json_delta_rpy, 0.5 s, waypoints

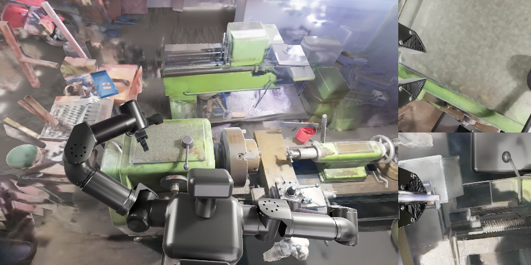R 178 -395 -251, 19 8 -98, 98 2 19, 11. L 386 337 117, 0 0 -100, -84 -55 0, 39. Camera -200 23 1154, 56 2 -83, 7 -100 2

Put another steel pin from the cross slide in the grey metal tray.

{"right": {"position": {"x": -28.9, "y": -22.8, "z": -31.8}, "rotation": {"roll": 0.1, "pitch": 2.1, "yaw": 5.6}, "grip": 0.00}, "left": {"position": {"x": 0.0, "y": 0.1, "z": -0.1}, "rotation": {"roll": 0.0, "pitch": -0.1, "yaw": -0.1}, "grip": 0.39}}
